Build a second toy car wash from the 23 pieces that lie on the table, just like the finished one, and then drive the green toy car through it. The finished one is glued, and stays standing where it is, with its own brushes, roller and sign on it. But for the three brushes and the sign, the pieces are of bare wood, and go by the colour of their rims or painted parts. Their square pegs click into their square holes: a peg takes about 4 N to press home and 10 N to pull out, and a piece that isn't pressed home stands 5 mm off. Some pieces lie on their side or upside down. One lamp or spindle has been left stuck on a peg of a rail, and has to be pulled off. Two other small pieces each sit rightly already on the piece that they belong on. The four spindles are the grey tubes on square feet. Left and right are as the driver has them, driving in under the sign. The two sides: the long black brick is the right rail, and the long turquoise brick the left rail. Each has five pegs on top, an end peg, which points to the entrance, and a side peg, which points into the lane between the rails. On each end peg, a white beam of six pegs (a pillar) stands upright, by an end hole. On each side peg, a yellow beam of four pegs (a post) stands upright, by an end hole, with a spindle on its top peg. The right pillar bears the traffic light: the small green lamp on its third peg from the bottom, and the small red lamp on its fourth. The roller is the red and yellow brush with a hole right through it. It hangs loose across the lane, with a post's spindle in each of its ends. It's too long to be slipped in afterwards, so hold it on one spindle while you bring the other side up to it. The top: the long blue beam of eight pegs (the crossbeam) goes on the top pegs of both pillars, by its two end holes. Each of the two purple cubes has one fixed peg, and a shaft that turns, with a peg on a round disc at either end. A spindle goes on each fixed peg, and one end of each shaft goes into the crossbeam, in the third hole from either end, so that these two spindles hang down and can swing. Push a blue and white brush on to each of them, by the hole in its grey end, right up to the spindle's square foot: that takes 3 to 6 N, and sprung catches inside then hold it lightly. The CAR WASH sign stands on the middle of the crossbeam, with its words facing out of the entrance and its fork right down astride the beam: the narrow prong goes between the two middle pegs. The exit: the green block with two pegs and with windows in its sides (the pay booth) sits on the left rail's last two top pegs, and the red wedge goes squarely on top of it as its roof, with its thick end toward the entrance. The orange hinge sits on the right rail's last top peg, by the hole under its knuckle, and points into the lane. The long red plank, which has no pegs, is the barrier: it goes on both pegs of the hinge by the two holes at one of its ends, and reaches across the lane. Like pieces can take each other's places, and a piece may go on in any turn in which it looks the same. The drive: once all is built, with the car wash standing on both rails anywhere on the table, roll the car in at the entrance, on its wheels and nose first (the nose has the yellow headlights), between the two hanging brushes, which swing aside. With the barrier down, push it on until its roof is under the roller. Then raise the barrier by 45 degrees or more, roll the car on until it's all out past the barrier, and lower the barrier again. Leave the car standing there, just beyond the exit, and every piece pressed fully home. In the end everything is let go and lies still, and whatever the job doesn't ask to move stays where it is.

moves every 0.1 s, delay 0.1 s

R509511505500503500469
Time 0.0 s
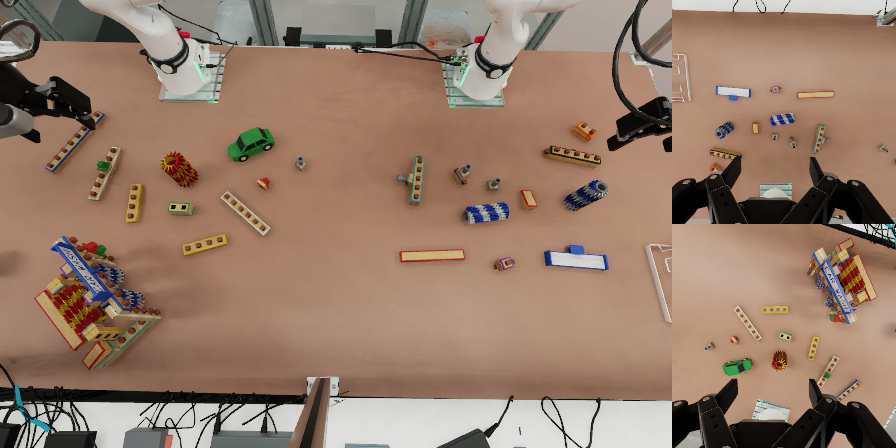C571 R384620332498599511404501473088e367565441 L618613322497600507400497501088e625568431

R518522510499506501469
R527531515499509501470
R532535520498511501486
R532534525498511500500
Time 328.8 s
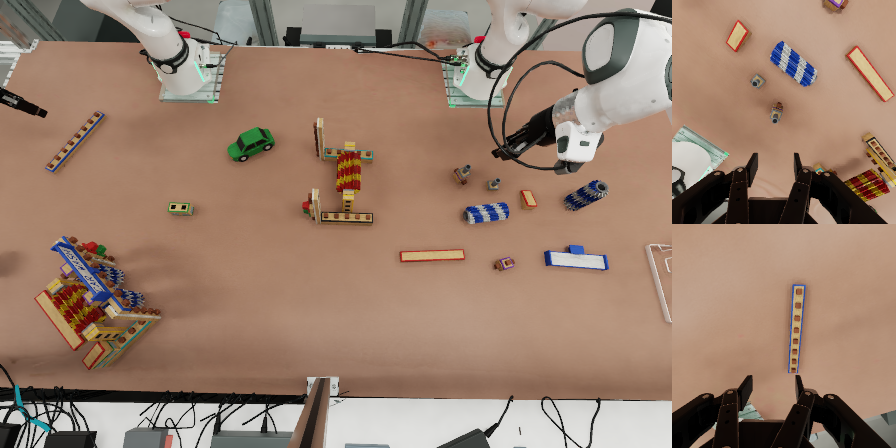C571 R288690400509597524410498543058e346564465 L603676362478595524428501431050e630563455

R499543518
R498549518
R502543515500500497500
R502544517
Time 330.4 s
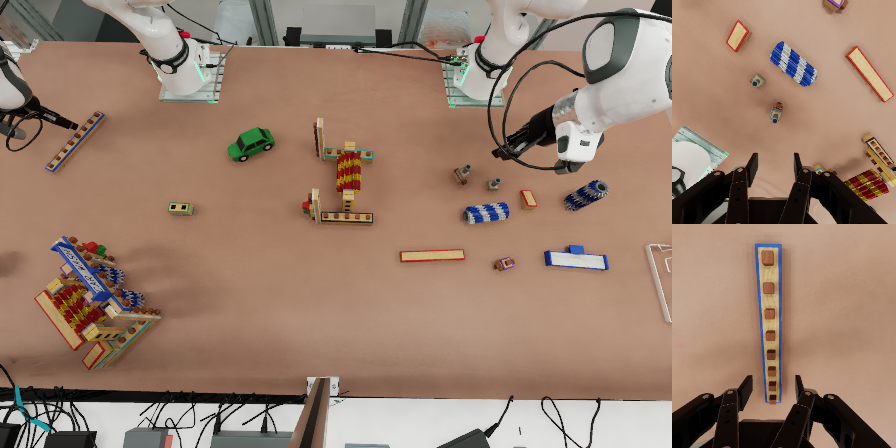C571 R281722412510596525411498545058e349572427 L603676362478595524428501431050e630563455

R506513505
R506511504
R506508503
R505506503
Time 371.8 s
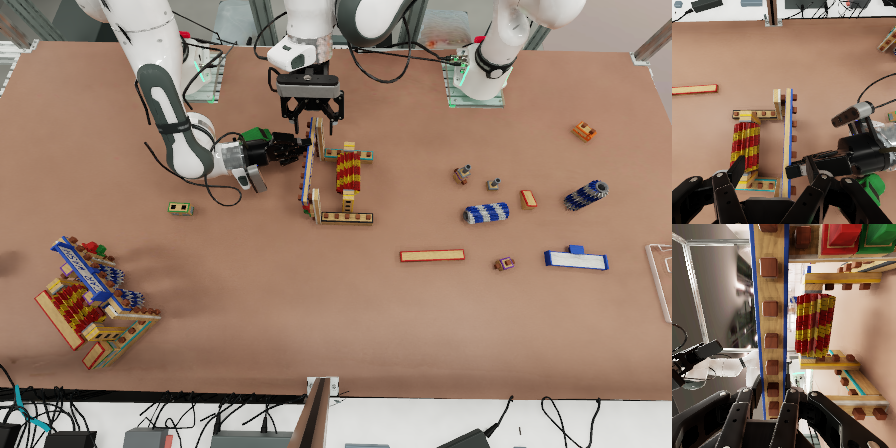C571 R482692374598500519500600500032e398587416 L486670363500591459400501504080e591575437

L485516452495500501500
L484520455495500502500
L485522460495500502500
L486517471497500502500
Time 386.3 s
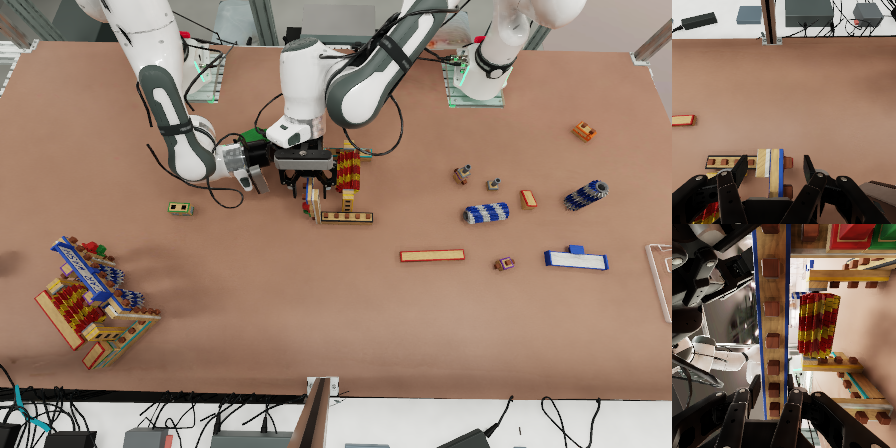C571 R483690374597499523501600499052e398587415 L482693334499587450400501503074e578591422

R499506502501500502506
R498509502
R498510502
R499509501
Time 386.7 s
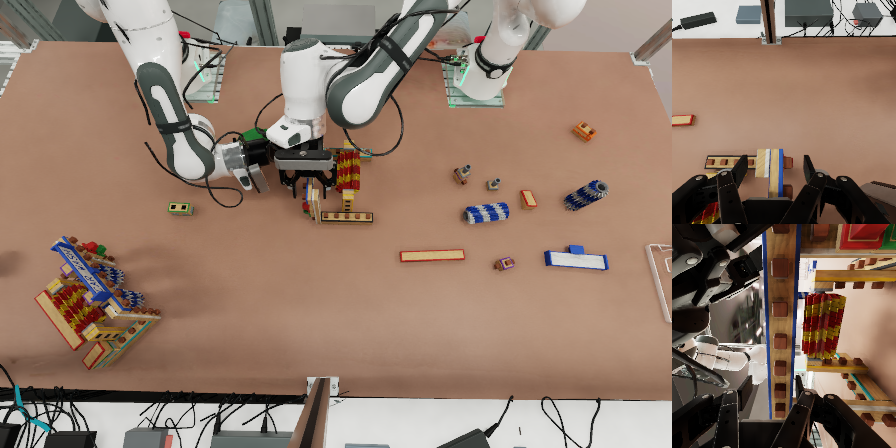C571 R483690375597499522501600499058e398587416 L482693334499587450400501503074e578591422

R500507500
R501505499
R501504499
R501503500
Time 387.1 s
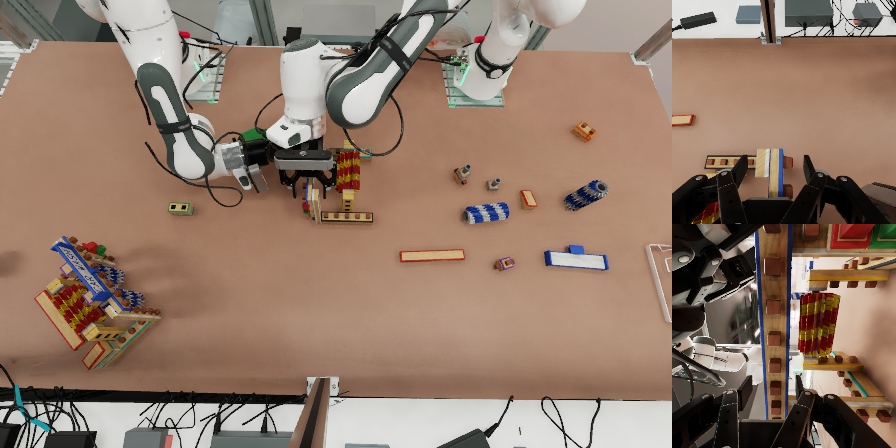C571 R482691375598500522500600499058e398587416 L482693334499587450400501503074e578591422

R502502500
R502502500
R501502500
R501502499
R501501498
R501501498
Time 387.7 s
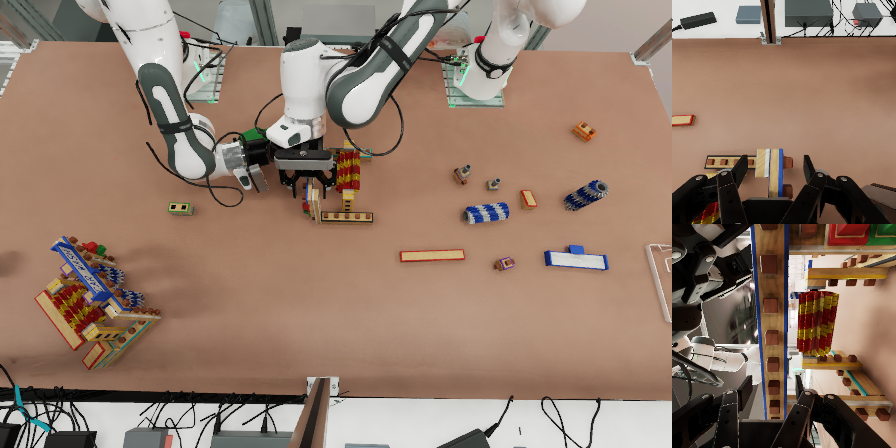C571 R482692375598500522500600500058e398587416 L482693334499587450400501503074e578590422

R501500498
hold
hold
hold
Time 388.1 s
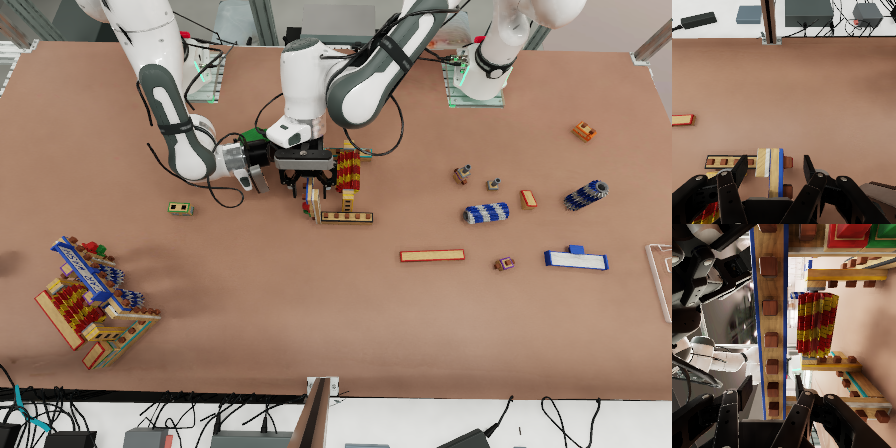C571 R483692375597500522500600499058e398587415 L482693334499587450400501503074e579590422

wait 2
R485500498499500501500 L501487508500501499500
R470499494499500503500 L501474515
R467499494499500503500 L502472516501502498500
R462493495498500507500 L517470516503504495500
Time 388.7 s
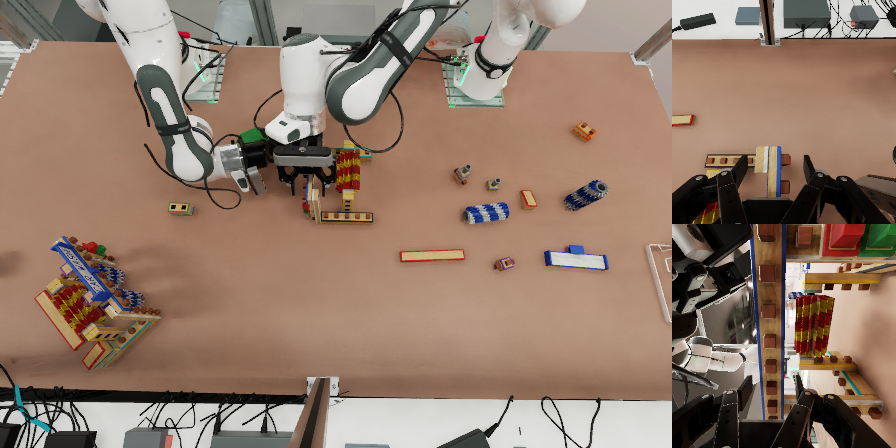C571 R478693373597504522497600498058e397587416 L481688336498586450400500504074e580588424

R461486499498500511500 L531473515505507492500
R459480501497500514500 L542475514508509490500
R469477504497501511500 L535483511507507492500
R469474506497501511500 L538487510508507492500
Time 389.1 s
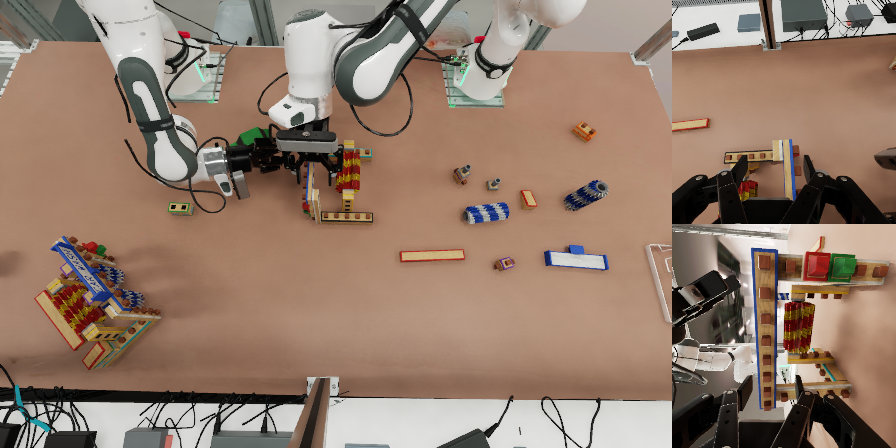C571 R468693369596516523485599496058e393583418 L489680338500588452401506510074e586582427

R467476509497501513500 L541492510509509492500
R463479510497500516500 L546494511510510491500
R471481510497501512500 L537496509508508493500
R470478510497501511500 L539496511508508493500
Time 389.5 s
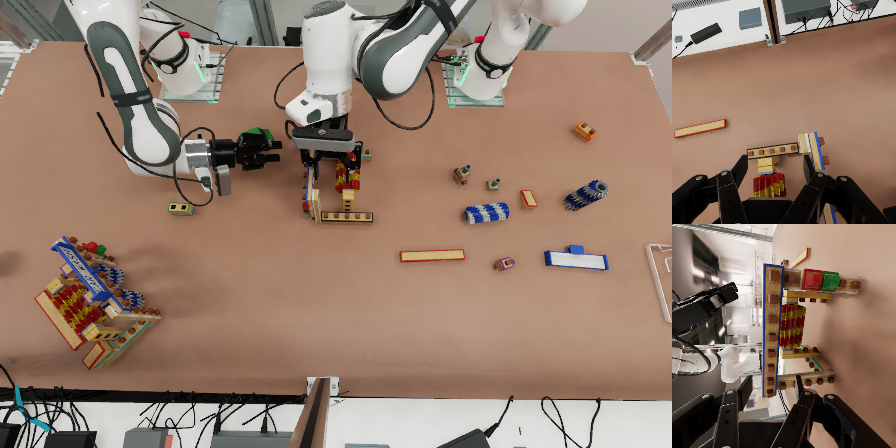C571 R460689367593530522471595493058e386575426 L501677339503590457402512517074e592577429

R468480510497501512500 L541498514509509493500
R463481510497500514500 L546500516510511492500
R471482510497500511500 L537499513508509493500
R470479509497500511500 L538498514508509494483
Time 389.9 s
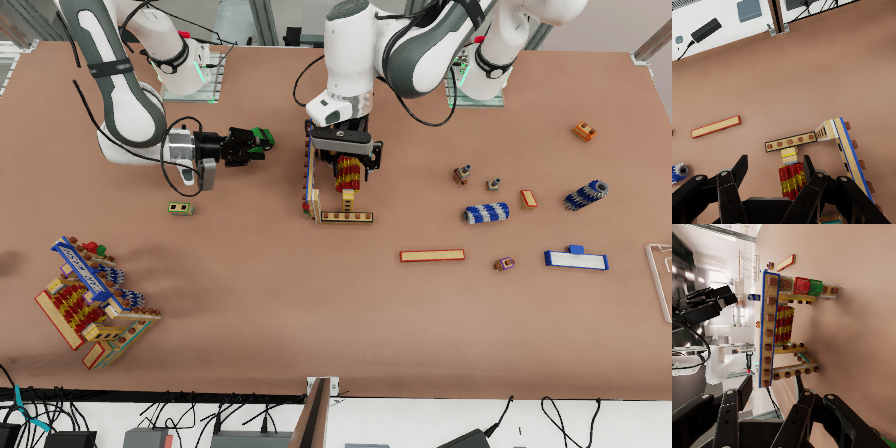C571 R451686366588543521458590490058e379569433 L512678341506592462405517526074e598573432

R468480510496500512500 L539498515509510494483
R464481509496500514500 L544498517510511493484
R472482510496501510500 L535498514508509495500
R474482510497501509500 L537497515509509495500
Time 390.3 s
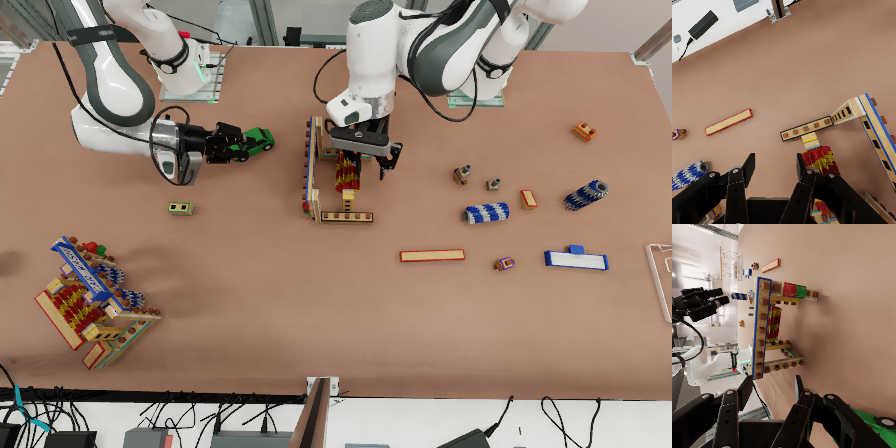C571 R442682365580556519445583487058e371566440 L524678343508594467409521535057e603570436

R474484511497500510500 L538497517509510495500
R470485511497500511500 L543497518510511494500
R477486510497500508500 L533496515508509496500
R480486510497500506500 L535495515509509496500
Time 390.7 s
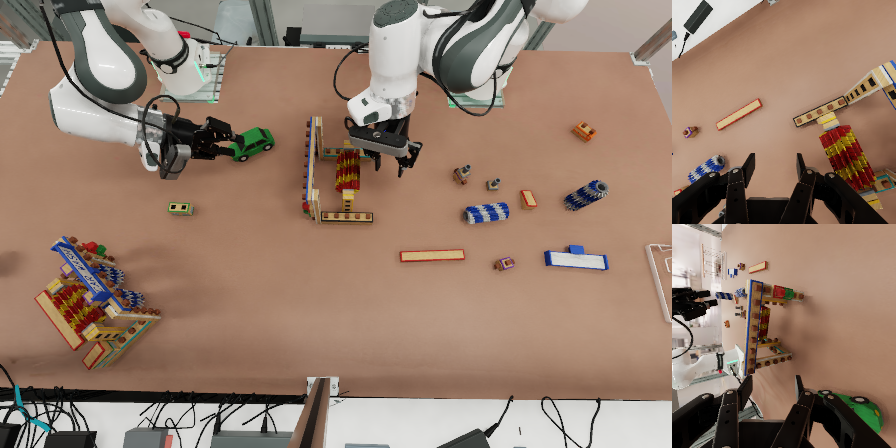C571 R435679364573566518436575485058e365564446 L536678346511595472413523544057e608567440

R481489511498500505500 L537495517510510496500
R480490510498500506500 L542496518511511496500
R483492510498500504500 L533495514508509497500
R488493510 L534495515508509497500
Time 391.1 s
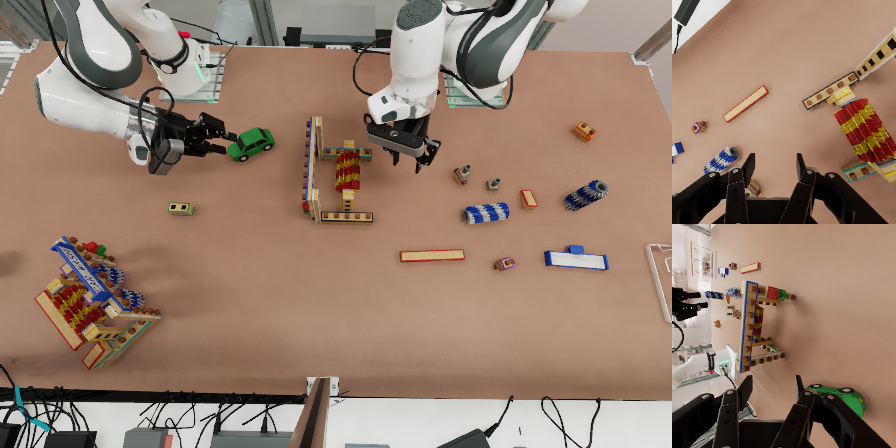C571 R431677364569570517431571484058e362563450 L547678350514597478418524553057e612566445

R491494511 L536495517509510497500
R493496511 L540495519511512497500
R494497511 L531494515509509498500
R495496509 L533494515509509499500
